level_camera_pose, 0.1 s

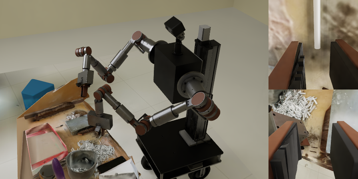R -312 1088 1531, -6 70 -71, -55 57 61, 21. L -203 1278 1393, 0 100 0, -94 0 34, 16. Base. Camera 1295, 0 56 83, 100 0 0
R422772633494570429445557561021 L449819598500600500406500534016 B500500500

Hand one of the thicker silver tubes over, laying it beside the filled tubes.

R422772633494570429445557561019 L449819598500600500406500534011
